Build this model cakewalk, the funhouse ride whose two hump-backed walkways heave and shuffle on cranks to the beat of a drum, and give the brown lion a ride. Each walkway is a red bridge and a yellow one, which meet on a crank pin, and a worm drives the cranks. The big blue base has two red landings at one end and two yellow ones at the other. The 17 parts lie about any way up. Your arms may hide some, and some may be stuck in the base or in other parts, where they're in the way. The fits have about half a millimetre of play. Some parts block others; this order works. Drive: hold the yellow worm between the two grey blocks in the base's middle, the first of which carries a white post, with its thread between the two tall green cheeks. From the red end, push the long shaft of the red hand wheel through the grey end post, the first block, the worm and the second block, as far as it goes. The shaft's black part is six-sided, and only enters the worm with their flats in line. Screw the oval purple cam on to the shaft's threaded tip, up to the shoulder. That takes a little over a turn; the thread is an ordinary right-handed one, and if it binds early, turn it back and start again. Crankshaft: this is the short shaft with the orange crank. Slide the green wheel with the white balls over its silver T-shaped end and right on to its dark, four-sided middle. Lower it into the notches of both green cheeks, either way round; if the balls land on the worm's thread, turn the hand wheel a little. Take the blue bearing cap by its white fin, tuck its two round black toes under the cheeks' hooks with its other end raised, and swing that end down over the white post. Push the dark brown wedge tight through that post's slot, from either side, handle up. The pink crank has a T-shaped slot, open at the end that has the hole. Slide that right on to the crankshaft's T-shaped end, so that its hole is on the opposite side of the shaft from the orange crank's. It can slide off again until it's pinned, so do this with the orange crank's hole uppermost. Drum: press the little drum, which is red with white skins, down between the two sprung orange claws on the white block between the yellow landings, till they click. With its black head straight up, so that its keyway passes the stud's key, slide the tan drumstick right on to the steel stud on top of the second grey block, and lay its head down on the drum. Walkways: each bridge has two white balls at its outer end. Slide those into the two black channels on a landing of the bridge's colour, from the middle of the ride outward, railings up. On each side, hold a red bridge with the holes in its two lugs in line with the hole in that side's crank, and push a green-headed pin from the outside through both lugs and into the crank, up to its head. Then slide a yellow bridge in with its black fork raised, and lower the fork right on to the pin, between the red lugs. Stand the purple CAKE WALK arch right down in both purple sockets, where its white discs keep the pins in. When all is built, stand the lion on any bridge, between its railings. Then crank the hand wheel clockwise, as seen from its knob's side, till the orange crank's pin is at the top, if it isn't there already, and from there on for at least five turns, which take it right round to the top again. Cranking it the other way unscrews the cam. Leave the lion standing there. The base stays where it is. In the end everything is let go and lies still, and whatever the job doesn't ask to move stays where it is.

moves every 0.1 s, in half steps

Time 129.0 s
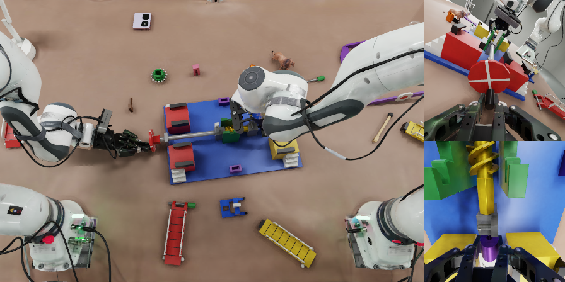C569 R547748358526597504486500599033e612604316 L441751338593535491511448415017e381609328

R496498501 L534502506
R494498499 L534502508
R491500498 L536502509
R493500497 L532504510
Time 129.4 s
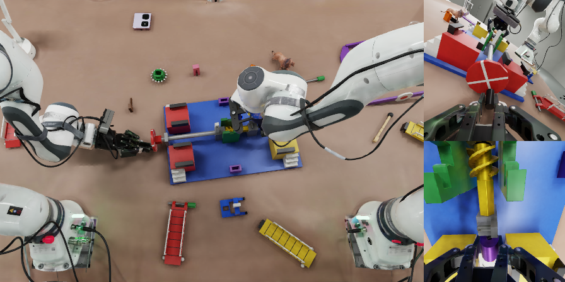C569 R547748358525597504486500599033e612604316 L443751338593535490510448415017e382609328

R494500499 L529504511
R494500499 L527504511
R496498501 L525504512
L523506512
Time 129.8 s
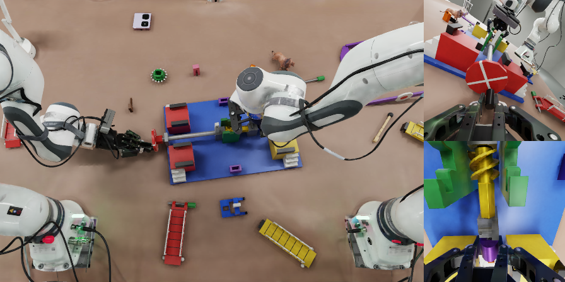C569 R546748357525597504486500599033e611605316 L444751338593534490510448415017e382609328

L523506512
L518506511
L512506512
L510508512
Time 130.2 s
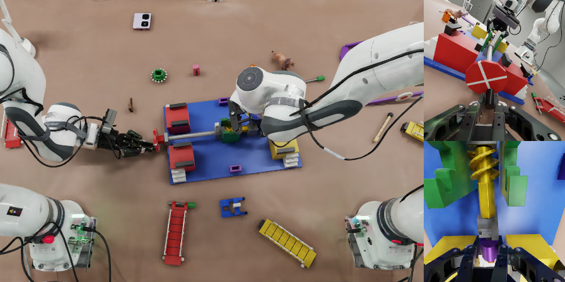C569 R546748357525597504486500599033e611605316 L445751338593534490510448415017e383609328

L510508510
L510506512
L510506512
L510506510
L510508510
L510508510
L510508510
L510508510
R502500500 L510508519
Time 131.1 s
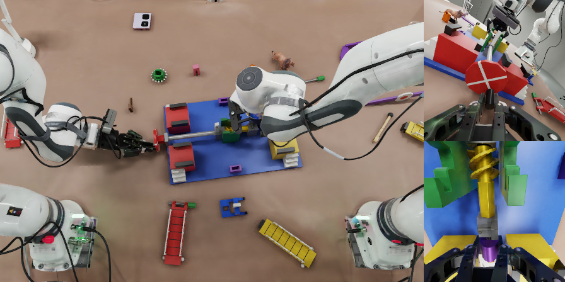C569 R546748357526596504486500599033e611605316 L445751338593534490510448415017e383609328

R502500502 L507510525
L502510534
L500510545
R498498500 L499510549
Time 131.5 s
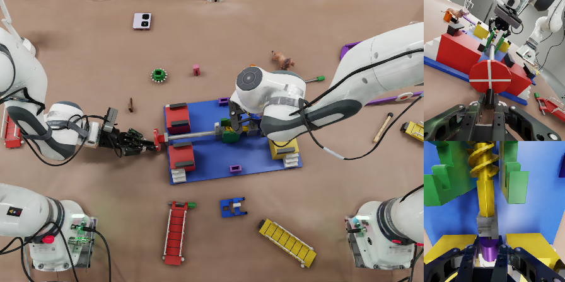C569 R547748357526596503487500599033e611605316 L446752340593536490511449415017e383610328

R496498501 L498506553
L499500549
L500496543
L500494535
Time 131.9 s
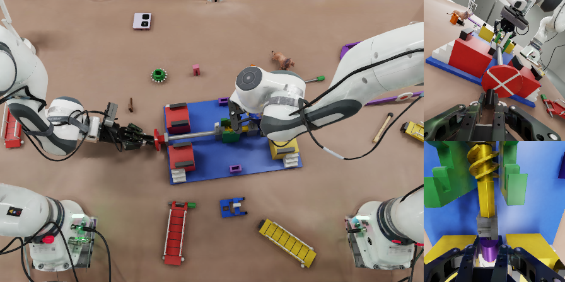C569 R546748358526596503486500599033e611605316 L445752346593537492513450415017e383610329

L501494528
L501492528
R498500500 L502490530
L502486530
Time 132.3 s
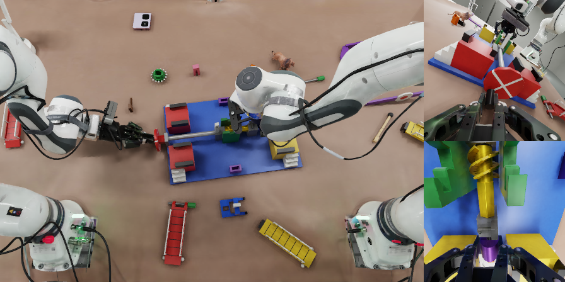C569 R546748357526596503486500599033e611605316 L445752347593537492513449415017e383610329

L502484530
L502478530
R498500500 L502472530
R498500500 L501466526
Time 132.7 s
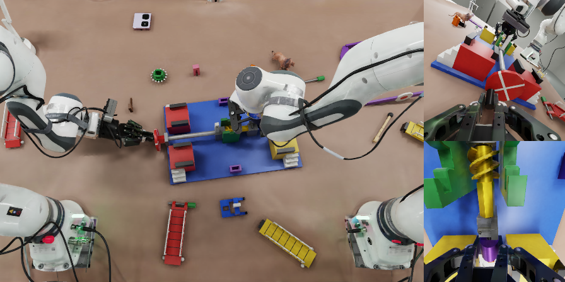C569 R546748357526596504486500599033e611605316 L444751349593537492513449415017e383609328

R496500501 L502460522
L503454516
L503448507
R496500501 L506446497
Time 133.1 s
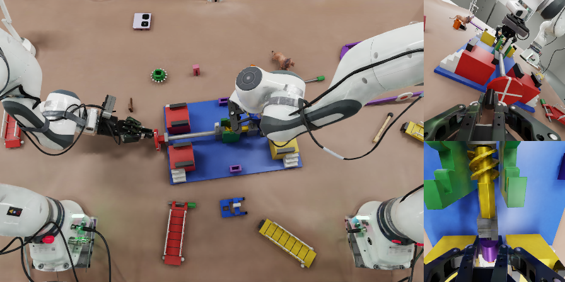C569 R546748357526597504486500599033e611605316 L444747350593537492513449415017e382607325

L508442486
L509446474
R496500499 L509450464
L512458453
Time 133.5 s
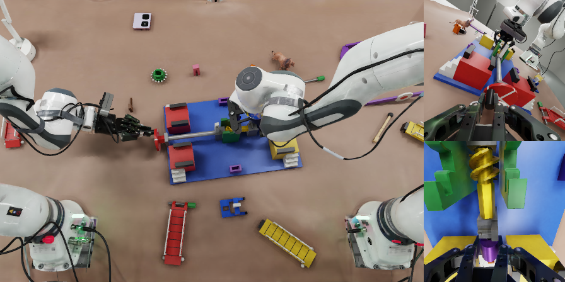C569 R546748357526597504486500599033e611605316 L444742350593536493514450415017e381603321

L512466445
L514474442
R496500499 L513482441
L513490441
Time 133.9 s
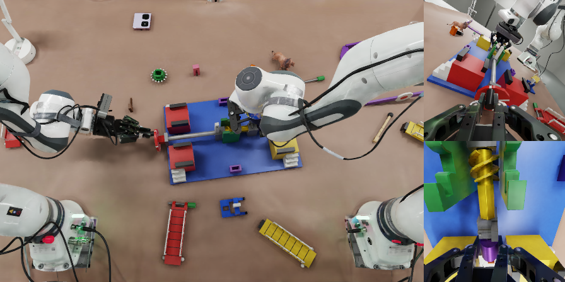C569 R546748357525597504486500599033e611605316 L445739347593536493513450415017e380601316

L513496441
L513500441
L513504441
L512510445
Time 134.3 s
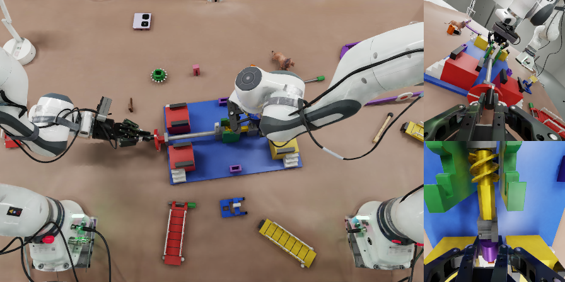C569 R545748357525597504486500599033e611605316 L445738343593535493513448415017e380600315

L511512449
R498500500 L510516457
L509518464
L508522468
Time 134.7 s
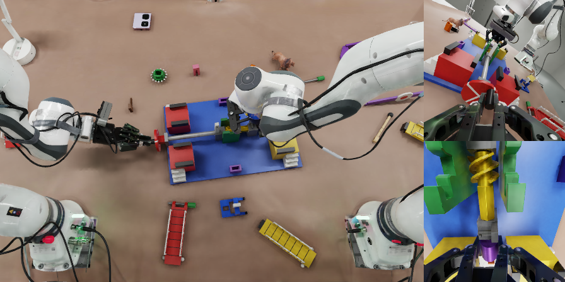C569 R545748357525597504486500599033e611605316 L446739339593535492513447416017e380600315

R498500500 L509526470
L509534472
R498500500 L508540476
R498500500 L506546480
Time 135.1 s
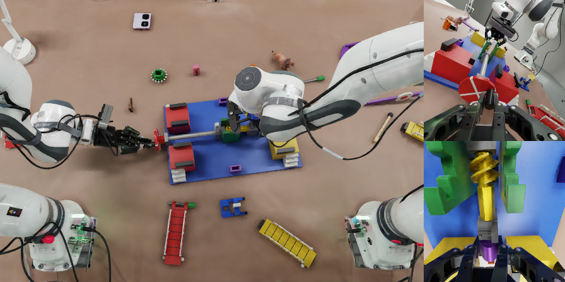C569 R545748357525597504486500599033e611605316 L446741337593535492513448416017e381601317

R498500500 L506552489
R498500500 L504554499
R498500500 L504556509
R498500500 L502552522
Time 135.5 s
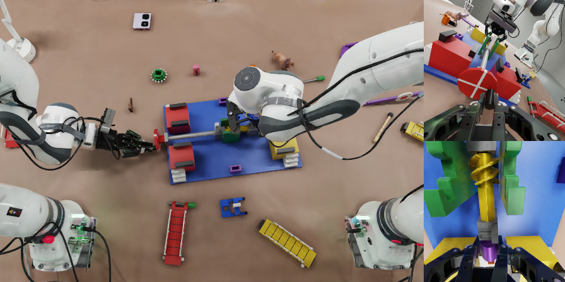C569 R545748357526597504486500599033e611605316 L446745336593535491512447416017e382604321

L502546530
R498500500 L500538535
L499530539
L499522539
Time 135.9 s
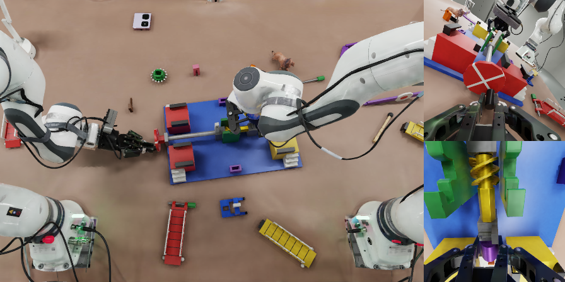C569 R544748357526597504486500599033e610605316 L446750338593536491512447416017e383608326

R498500500 L500518541
L500512541
L501510536
L500510533503500495490
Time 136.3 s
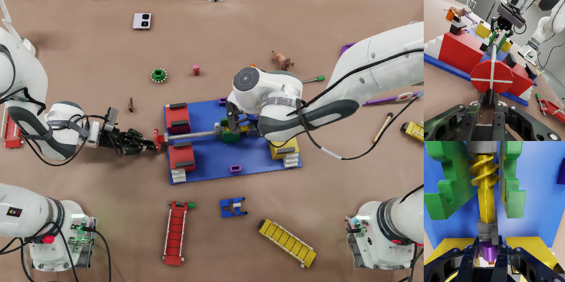C569 R544748357526597503486500599033e610606317 L446752340592537491513447416017e383609328

L501506526503500495490
L502502520503500495490
L503500514
L504500509
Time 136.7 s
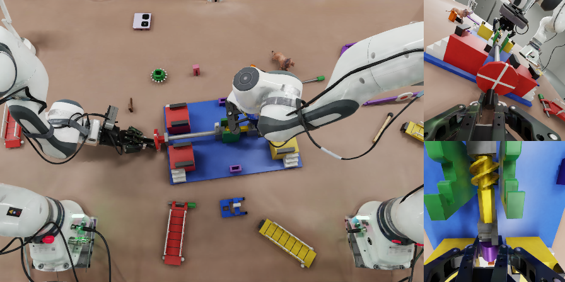C569 R544748357526597504486500599033e610606317 L445753342592537492514448416017e384610329

L503500507
L503500507
L503500507
L503500507
L503500506
L503500506
L505500505
L505500505
L505500505
L505500505
L505500505
L502498512
L500498520
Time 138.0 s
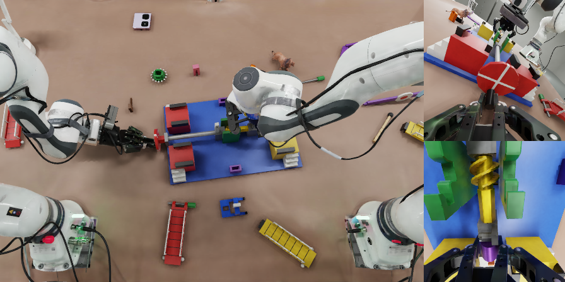C569 R544748357526597504486500599033e610606317 L445753343592537492514448415017e383610329

L499496529
L500494531
L500494531
L498492533
